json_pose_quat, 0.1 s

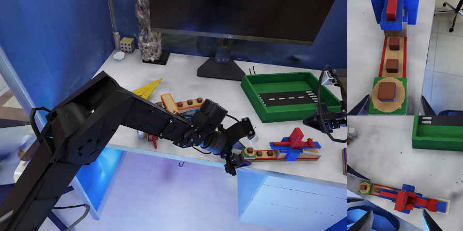R 298 -343 170, 54 25 -80, 25 -96 -13, 52. L 303 -211 18, 2 -84 -53, -100 -3 2, 52. Camera -57 8 536, 71 -2 -71, 0 -100 3
{"right": {"position": [0.298, -0.343, 0.170], "rotation": [0.100, -0.945, -0.101, -0.296], "gripper": 0.052}, "left": {"position": [0.303, -0.211, 0.018], "rotation": [0.341, 0.633, -0.605, 0.341], "gripper": 0.052}}

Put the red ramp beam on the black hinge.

{"right": {"rotation": [0.099, -0.945, -0.100, -0.296], "gripper": 0.053}, "left": {"position": [0.307, -0.218, 0.030], "rotation": [0.347, 0.622, -0.602, 0.361], "gripper": 0.054}}
